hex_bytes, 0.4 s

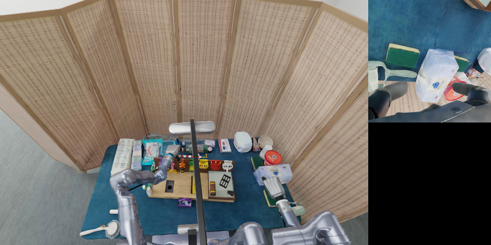R 473 1006 438, 16 90 40, -42 -30 86, 63, tips -15 88 131, -23 144 135, -28 81 85, -45 82 78, -63 85 73. L -42 1009 641, 53 84 4, 7 -9 99, 13, tips -6 95 114, 14 113 144, 16 84 79, 34 90 74, 51 88 66. Camera 1252, -2 73 69, 100 2 0

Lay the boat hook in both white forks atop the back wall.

80080080080080080057180080080080080080080080080080080080080080080080F804824800800800FFF800800800800800800800800800800800800800800800
